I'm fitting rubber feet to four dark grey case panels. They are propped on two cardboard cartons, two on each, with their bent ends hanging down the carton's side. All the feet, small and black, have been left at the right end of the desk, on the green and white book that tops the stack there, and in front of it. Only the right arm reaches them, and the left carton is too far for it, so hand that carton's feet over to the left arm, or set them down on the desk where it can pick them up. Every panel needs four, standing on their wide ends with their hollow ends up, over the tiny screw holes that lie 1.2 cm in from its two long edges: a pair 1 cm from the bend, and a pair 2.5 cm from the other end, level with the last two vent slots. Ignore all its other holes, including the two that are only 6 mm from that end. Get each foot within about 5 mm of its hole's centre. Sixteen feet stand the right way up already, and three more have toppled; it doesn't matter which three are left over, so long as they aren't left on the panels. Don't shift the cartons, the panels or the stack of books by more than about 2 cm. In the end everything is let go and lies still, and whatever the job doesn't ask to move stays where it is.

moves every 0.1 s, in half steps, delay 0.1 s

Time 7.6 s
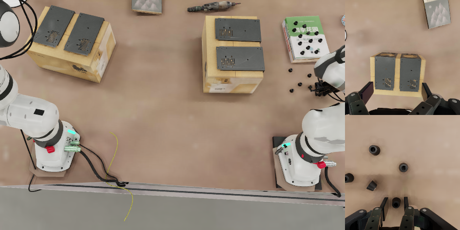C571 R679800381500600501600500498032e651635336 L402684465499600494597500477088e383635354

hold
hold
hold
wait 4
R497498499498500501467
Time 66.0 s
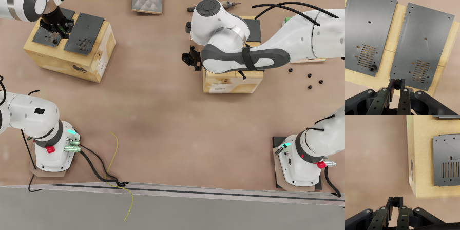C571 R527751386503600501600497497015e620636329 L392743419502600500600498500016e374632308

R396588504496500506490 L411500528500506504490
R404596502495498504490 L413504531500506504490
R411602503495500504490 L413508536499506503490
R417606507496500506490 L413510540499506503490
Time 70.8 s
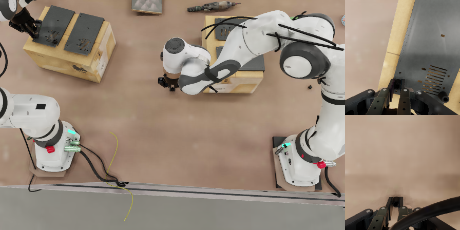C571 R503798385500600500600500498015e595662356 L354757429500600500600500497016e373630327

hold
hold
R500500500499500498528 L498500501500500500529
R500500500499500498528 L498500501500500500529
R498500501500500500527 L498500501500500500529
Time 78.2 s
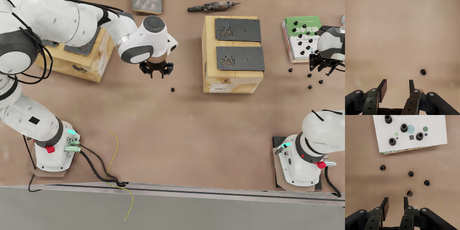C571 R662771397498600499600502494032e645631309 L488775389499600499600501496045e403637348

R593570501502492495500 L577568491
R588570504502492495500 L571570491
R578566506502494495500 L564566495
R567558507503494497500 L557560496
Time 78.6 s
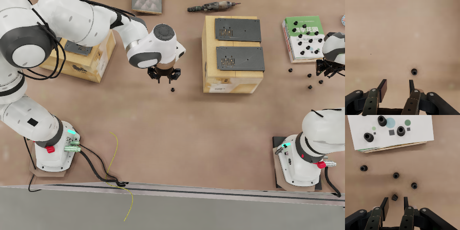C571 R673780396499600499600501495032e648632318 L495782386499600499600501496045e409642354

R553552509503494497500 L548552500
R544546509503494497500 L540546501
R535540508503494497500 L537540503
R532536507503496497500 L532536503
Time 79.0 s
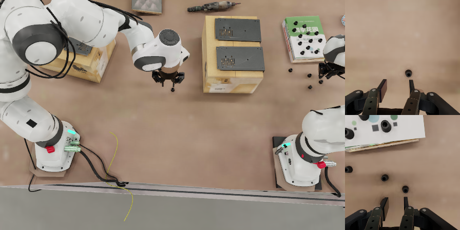C571 R679786396499600498600501495032e649633327 L499788385499600498600501497045e414646358

R529532506504496498500 L529532502
R529526506504496498500 L529530500
R527526505504496498500 L527530501
R525526506505494496500 L525530502
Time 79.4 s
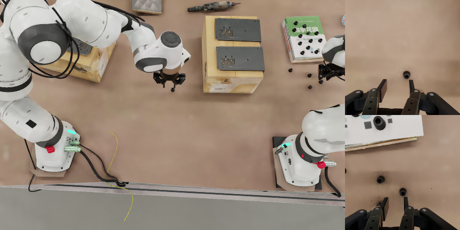C571 R680790396499600498600501495032e650634332 L500791385499600498600501497045e415647359

R522526505505494496500 L523528503
R520520504505496496500 L523524503
R517516503504496498500 L523522503
R516510506504496498500 L523518503
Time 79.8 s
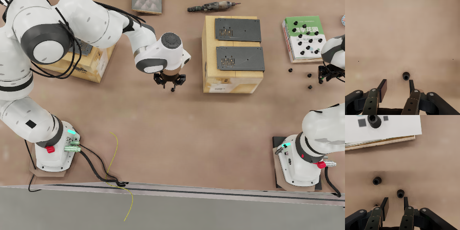C571 R681792396499600498600501495032e650635335 L500792385499600498600501497045e416648360

R514508507504494498500 L523516503
R514508507504494498500 L522516501
R513508505504496498500 L521516502
R512508503 L518516501
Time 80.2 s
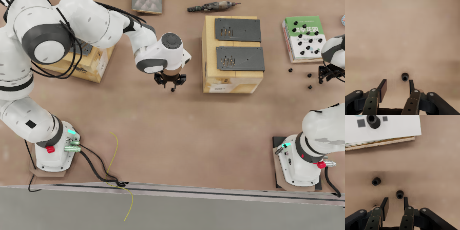C571 R682792397499600499600501496032e650635336 L501793386499600499600500497045e417649360

R508506503 L513512499
R503504501 L507506501
hold
L499496503
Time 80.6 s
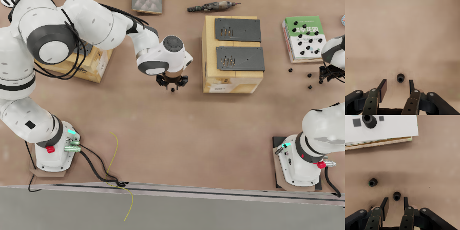C571 R683793397500600500600500497032e651636337 L503795385500600500600500497045e419650361

L498496501
L497496499
L497496499
L497496499
L497496499
L497496499
L497496499
L497496499
L497496499
L497496499
L497496499
L497496499
L496498500
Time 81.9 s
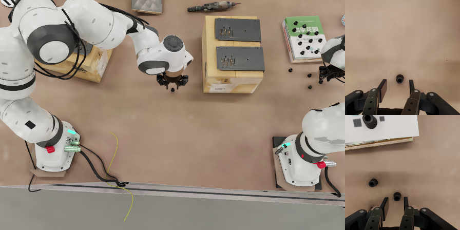C571 R683793397500600500600500497032e651636337 L503795386501600500600499497045e419650361

L495500498
L495500498
L495500498
R500508500 L497512497
R500516500 L499520498
R500520500 L499524498
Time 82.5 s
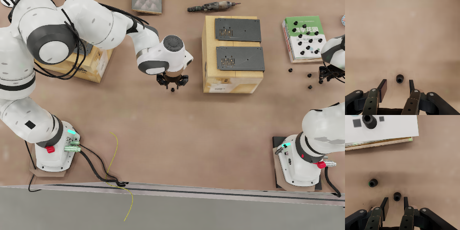C571 R683793397500600500600500496032e651636337 L503795386500600500600500497045e419650361

R500526500 L504528500
R499532498 L507532501
R501534497 L510534502
R503534497 L512534503
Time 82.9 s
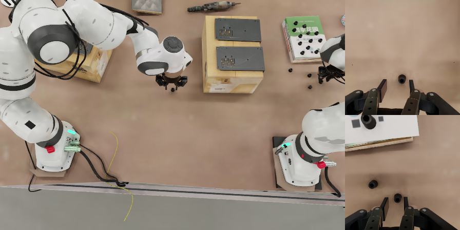C571 R683795397499600501600501495032e651636339 L502796385499600500600501497045e419651361

R504532498 L514534502
R504526500 L515530504
R504522500 L517528503
R505518502 L518524505
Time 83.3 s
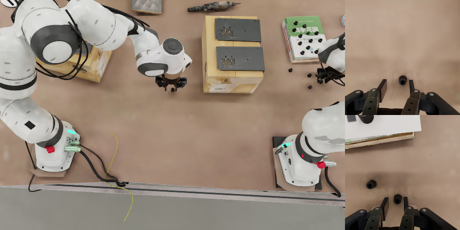C571 R683797397499600500600501496032e651637342 L502798385499600500600501497045e420652362

R503516503 L518520505
R503514503 L518518505
R503514503 L518518505
R503512503 L518518505
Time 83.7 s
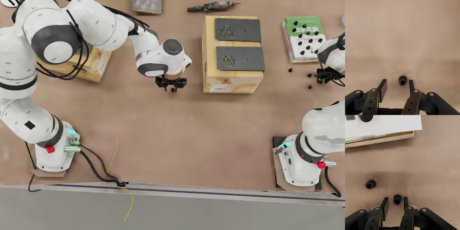C571 R683798397499600500600501496032e651638342 L502799385499600500600501497045e420652362

R503510503 L516516506
R503506503 L513512505
L509508505
L503502503
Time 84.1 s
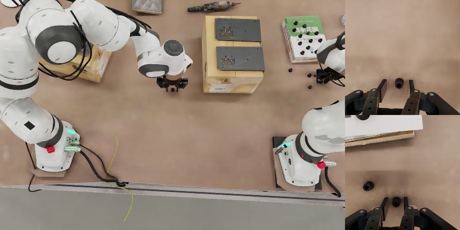C571 R683800397500600500600500497032e652639344 L503801385500600500600500497045e422654363

hold
L498496501
R497496499 L497496499
R497496499 L497496499
R497496499 L497496499
R497496499 L497496499
R497496499 L497496499
R497496499 L497496499
R497496499 L497496499
R497496499 L497496499
R497496499 L497496499
R497498499 L497496499
R498498496 L497496499
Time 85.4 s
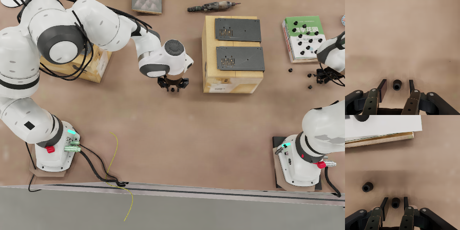C571 R683800397500600500600500497032e652639345 L504801386500600500600499497045e422654363

R498500496 L497496499
R497500495 L495498498
R497500495 L495498498
R498500496 L495500498
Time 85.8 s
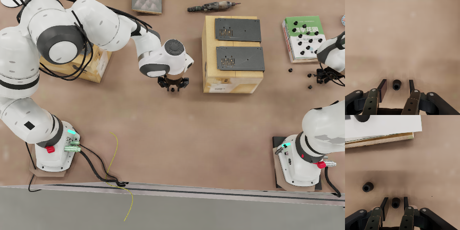C571 R683800397500600500600500497032e652639345 L504801386501600500600499497045e422654363

L494500496
L494500496
L495500498
hold
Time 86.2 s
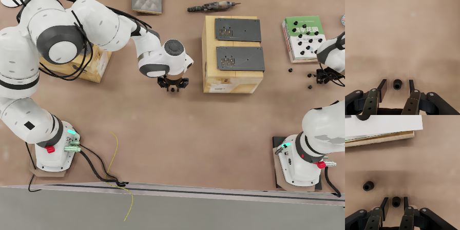C571 R683800397500600500600500497032e652639344 L504801386500600500600500497045e422654363

hold
hold
hold
R500500500499500498468 L500500500498500501460
R500500500499500498468 L500500500498500501460
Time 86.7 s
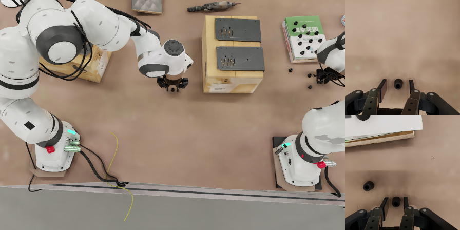C571 R683800397500600500600500497031e651639344 L504801386500600500600500497044e422654363

R500500500499500498470 L500500500498500501460
R500500500499500498480 L500500500498500501469
R500500500500500500484 L500500500498500501479
R500500500500500500485 L502500499498500501484
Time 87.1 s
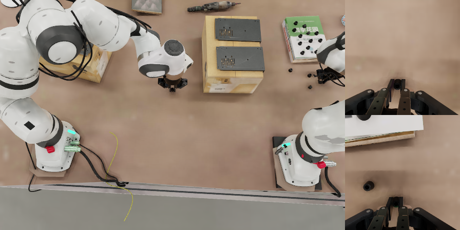C571 R683800397500600500600500497015e651639344 L503801386500600500600500497017e422654363

R500500500500500500485 L503500501500500500485
L504500500500500500485
L504500500
L504500500
L504500500
L504500500
R491474500 L497478503
R479446498 L492456506
R450416497 L473430517
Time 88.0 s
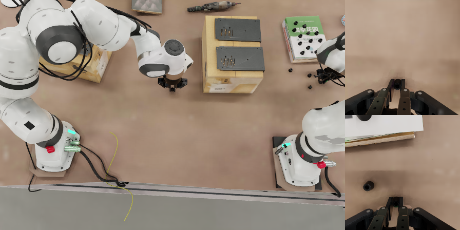C571 R683799397501600500600499498015e651638342 L503800386500600500600500498016e421653363

R422394494 L453412528
R397386492 L431408536
R385386489 L414410538
R390400487 L412424534
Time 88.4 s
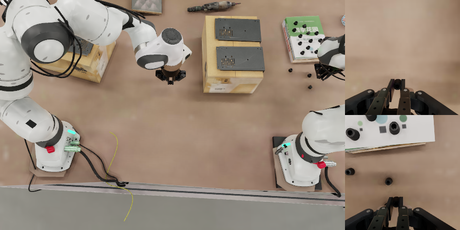C571 R673786398501600499600499498015e648633328 L500789391500600500600500498016e415647360

R398416485 L416436528
R412430486 L424446522
R415438488 L428452520
R416440490 L430454521
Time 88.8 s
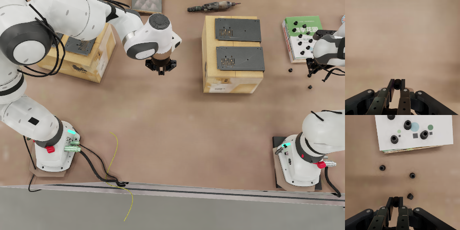C571 R658774397500600500600500498015e645631310 L490779397500600500600500499016e406641355

R417442492 L431456523
R413444492 L431456523
R411446493 L430456526
R409448494 L432456525
